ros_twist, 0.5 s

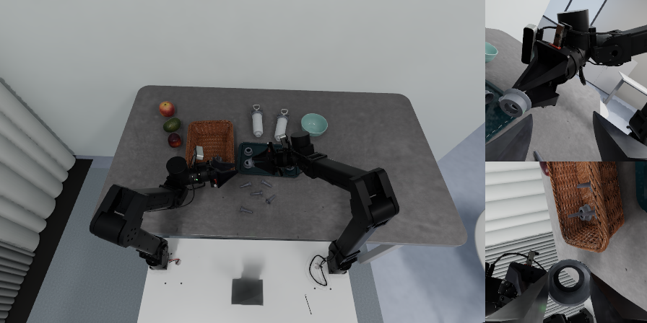R 324 -22 154, 14 92 -37, -19 -34 -92, 31. L 264 57 199, 24 -97 -1, -84 -21 51, 47. Camera -185 22 953, 54 0 -84, 2 -100 1

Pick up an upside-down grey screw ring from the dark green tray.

right_twist: {linear: {x: -0.070, y: 0.022, z: 0.057}, angular: {x: 0.37, y: 0.59, z: 0.10}}
right_gripper: {position: 0.000}
left_twist: {linear: {x: 0.000, y: 0.000, z: 0.000}, angular: {x: 0.00, y: 0.00, z: 0.00}}
left_gripper: {position: 0.048}
